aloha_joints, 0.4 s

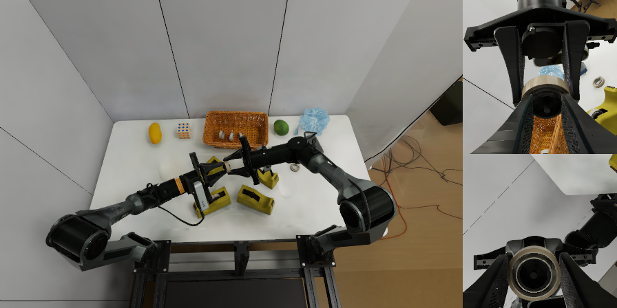R joints 24 83 -50 80 61 19, 226 2 277, 1 93 -37, -66 -27 -70, 40. L joints -27 75 -19 48 -59 15, 214 29 277, 40 -92 -3, -65 -26 -71, 23. Camera -154 -1 974, 52 0 -86, -4 -100 -2
[-0.469, 1.316, -0.337, 0.843, -1.032, 0.262, 0.23, 0.420, 1.446, -0.877, 1.401, 1.062, 0.330, 0.40]

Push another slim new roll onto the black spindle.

[-0.473, 1.321, -0.338, 0.842, -1.043, 0.268, 0.00, 0.423, 1.439, -0.873, 1.405, 1.060, 0.333, 0.54]
